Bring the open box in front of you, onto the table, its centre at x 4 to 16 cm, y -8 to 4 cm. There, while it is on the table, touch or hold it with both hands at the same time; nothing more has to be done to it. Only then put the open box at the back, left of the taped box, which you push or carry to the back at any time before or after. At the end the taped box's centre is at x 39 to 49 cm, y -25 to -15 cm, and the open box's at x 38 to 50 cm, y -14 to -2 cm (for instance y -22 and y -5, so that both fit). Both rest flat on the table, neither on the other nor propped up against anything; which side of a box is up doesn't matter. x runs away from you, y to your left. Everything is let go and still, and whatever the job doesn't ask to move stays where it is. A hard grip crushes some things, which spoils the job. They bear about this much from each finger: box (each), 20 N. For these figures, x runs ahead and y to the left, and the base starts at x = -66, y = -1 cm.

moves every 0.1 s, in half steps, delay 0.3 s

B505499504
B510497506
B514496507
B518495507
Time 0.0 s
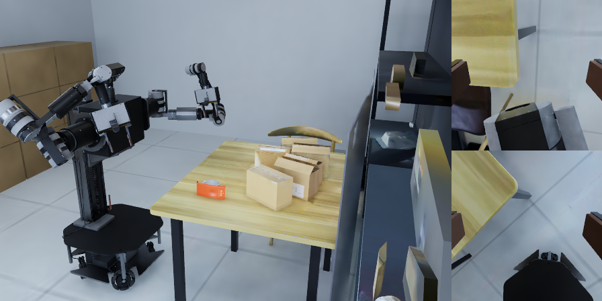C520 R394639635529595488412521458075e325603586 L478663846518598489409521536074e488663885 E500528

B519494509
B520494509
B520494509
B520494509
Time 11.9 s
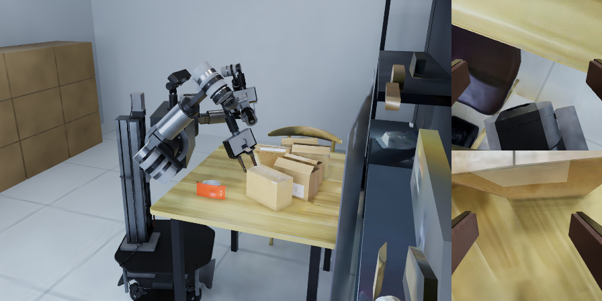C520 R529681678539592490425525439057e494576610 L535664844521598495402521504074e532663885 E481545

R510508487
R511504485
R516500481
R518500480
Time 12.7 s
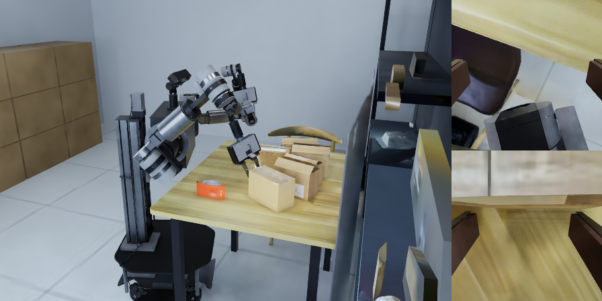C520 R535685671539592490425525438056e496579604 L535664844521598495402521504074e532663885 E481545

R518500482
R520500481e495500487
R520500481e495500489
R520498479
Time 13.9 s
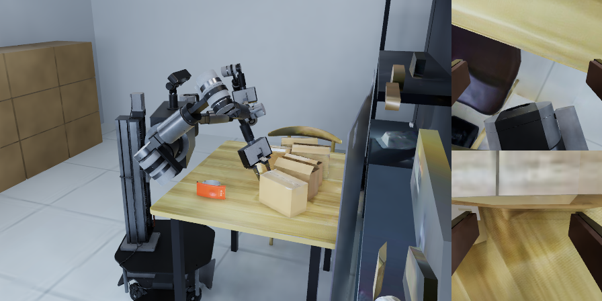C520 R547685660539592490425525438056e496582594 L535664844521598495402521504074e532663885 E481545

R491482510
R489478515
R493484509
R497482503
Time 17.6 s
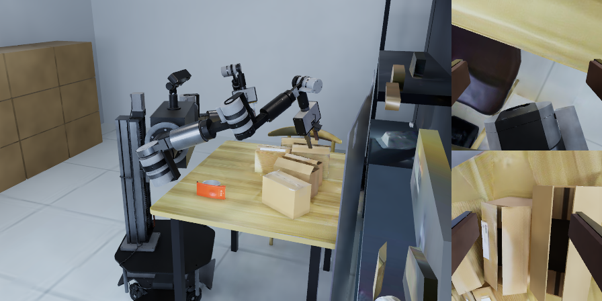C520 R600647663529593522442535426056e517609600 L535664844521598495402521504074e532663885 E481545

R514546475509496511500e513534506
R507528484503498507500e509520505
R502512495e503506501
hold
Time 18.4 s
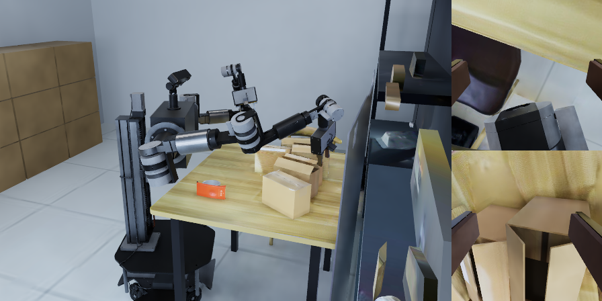C520 R606661654516594531441534427056e522621602 L535664844521598495402521504074e532663885 E481545

R500522504503500501500 L491502478497494503481
R497528503 L490504476497494503492e488476529
R499528503502498504500 L490504476499494503500e486472534
R499528503 L492504480499492503500
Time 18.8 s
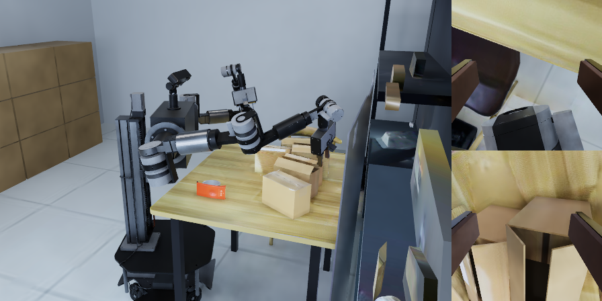C520 R606663655516594531441534427056e522622602 L534664842520598494402520501058e532662886 E481545

R498528505503500501500 L490504476496494502500
R497528503 L489504474496494502500
R499522503501498502500 L492502481e498484505
R499522503502498504500 L492502480499496503500e498484505
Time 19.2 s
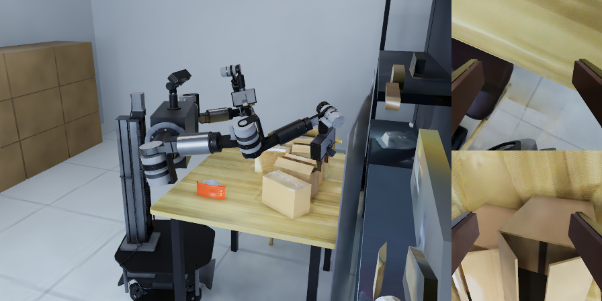C520 R606669656514593533441535427056e523626600 L532665836518598493402518496056e531658888 E481545

R500526504 L491504478497494503500
R500528504501500502500 L490504476497494503500
R497528503503500503500 L490504476499494503500
R497526503 L490504476499494503500
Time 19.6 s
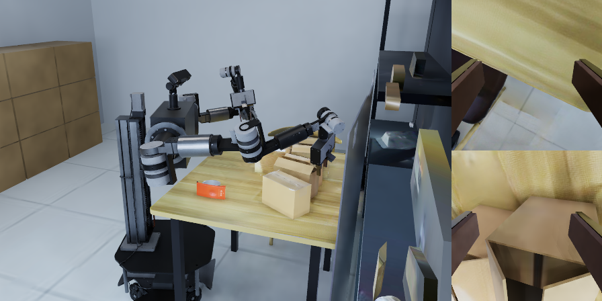C520 R606673656512593534441534427056e524629599 L530666832517598492402516493056e531656888 E481545

R499528503502498504500 L489504474497494503500
R499528503 L489504474497494503500
R498522505 L492502480498496501500
R495512504 L492502481498496501500
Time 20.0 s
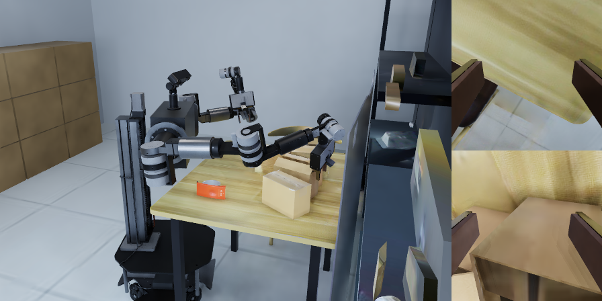C520 R605679657511593535441535427056e524633598 L528667826515598491402514488056e532655886 E481545

R494506502 L490504476497494503500e510506477
R495504504 L490504476497494503500e511506474
R495504504 L489504474497494503500
R495504504 L490504476497494503500
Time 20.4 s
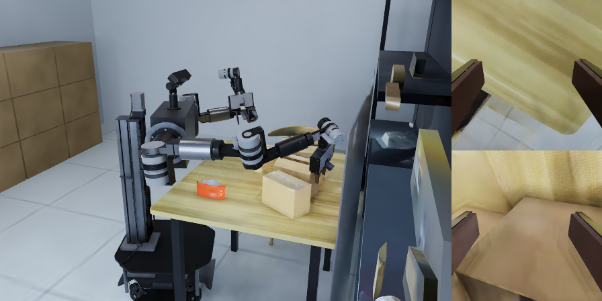C520 R605683658510593536441534427056e524635598 L526667821513599489402511482056e534654883 E481545

R493504505 L490504476497494503500
R493504503 L490504476496494502500
R494504502 L492504480498496501500
R488502507 L492504480499496503500e509504475
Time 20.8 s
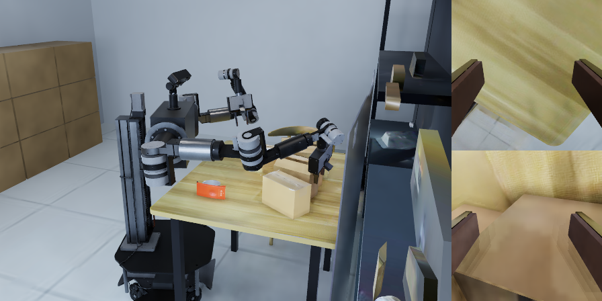C520 R603684659510593536441534427056e524636597 L524668815511599487403508477056e535654878 E481545

R481500512501498502500 L490502476497494503500e510506472
R479500513 L489504474497494503500
R478500515 L489504474497494503500
R477502513 L490504476497494503500
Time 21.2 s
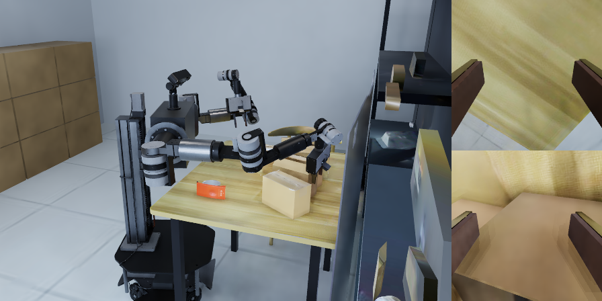C520 R601684661509593536442534426056e524637595 L521669810510598486404506473056e537654875 E481545

R477502513500498500500 L490504476498494501500
R477500513 L489504474498494501500
R483500511 L492504480497496503500
R483502511500498500500 L492504481497496503500e505510476
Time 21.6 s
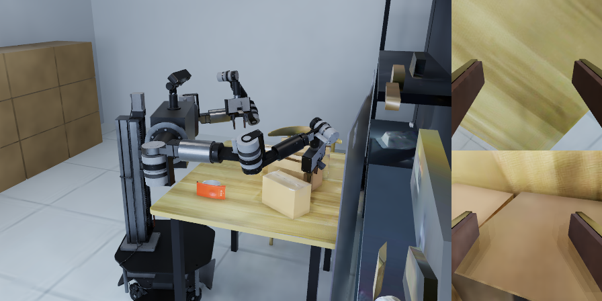C520 R596684664509593536442534426056e523638593 L519670805509598484405503469056e538655871 E481545

R479502513 L490504476499494503500e508508471
R477500513 L489504472497494503500
R477500513500498500500 L490504476496494502500
R478500515 L490504476497494503500
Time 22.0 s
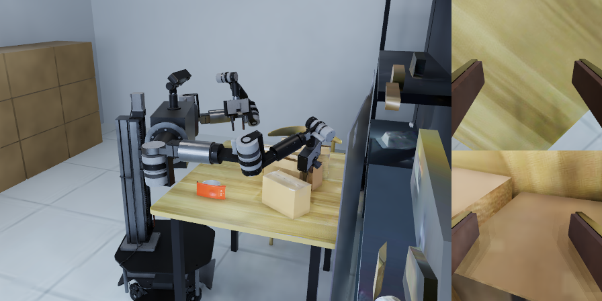C520 R592684667508593536443534425056e523638591 L517671801508598483406501465056e539655867 E481545

R480500515500498500500 L490504476497494503500
R477500513 L489504474497494503500
R481502512 L491504478e504508472
R483502511500498500500 L492504480498494501500e505510470
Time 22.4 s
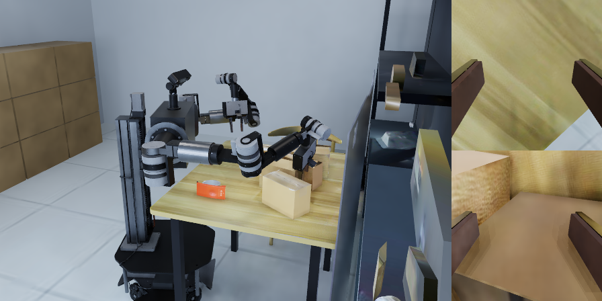C520 R588684670508593536444534425056e522639590 L515672795506598481408498461056e540655863 E481545

R479500513 L490504476497494503500
R477500513500498500500 L489504474497494503500
R477500513 L489504474497494503500
R477500513500498500500 L490504476497494503500
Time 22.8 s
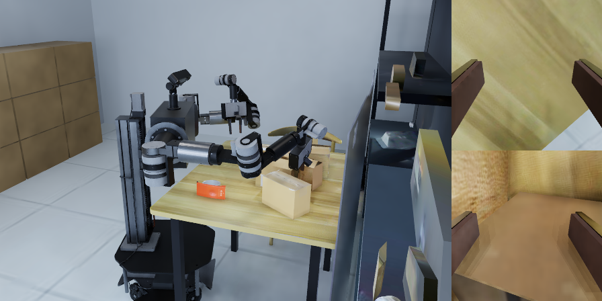C520 R583684673508593536445534424056e522639589 L513673790505598479410496457056e541656858 E481545

R477502513 L490504476497494503500
R477502513501498502500 L489504474498494501500
R483500511 L492504480498496501500e501508471
R483500511 L492502481499496503500e502514473
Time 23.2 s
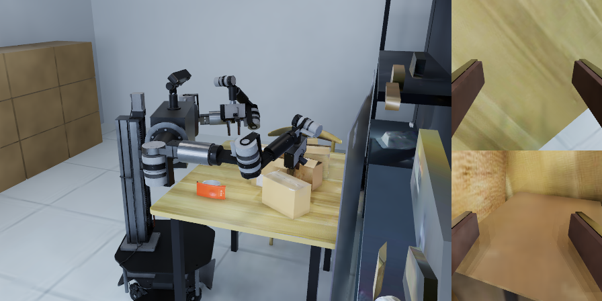C520 R578684677507593537446535423056e522639588 L511674784504597477412492452056e541657854 E481545

R477500513500498500500 L489504474497494503500
R477500513 L489504474497494503500
R477500513 L490504476497494503500
R477502512 L489504474497494503500
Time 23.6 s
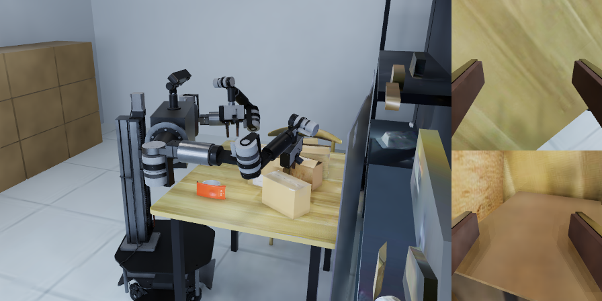C520 R574684679506593537447535422056e522640588 L509675779503597475415490449056e541658849 E481545

R477502512500498500500 L489506474497494503500
R477500513 L490504476496494502500
R482500509 L492504480498496501500e500512472
R482500509 L492504480499496503500e499514470
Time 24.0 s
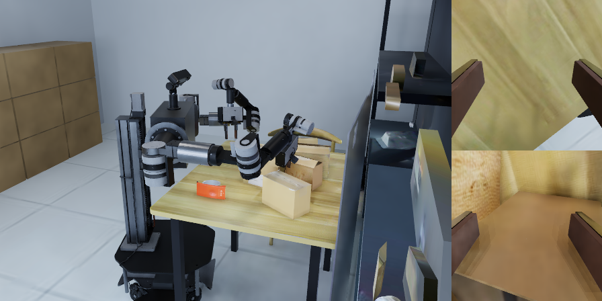C520 R569684682506593537448535422056e522640587 L507676773502596473418486445056e541658844 E481545

R477500512 L490504476497494503500
R477500512 L490504476497494503500
R477500512500498500500 L489504474497494503500
R476500510 L489504474497494503500
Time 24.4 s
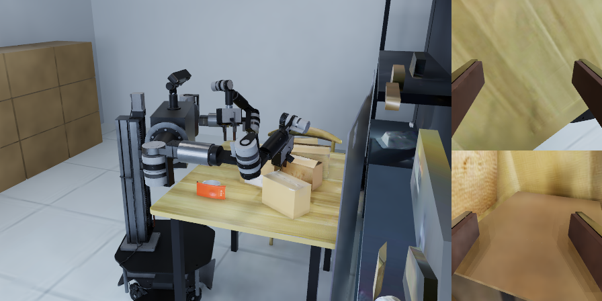C520 R564684685506593537448535422056e522640587 L505676768502596471420484442056e541660839 E481545

R476500510 L489504474497494503500
R477500512 L490504476499494503500
R480500510 L492504481499494503500
R480500508 L492504480496494502500e496508480
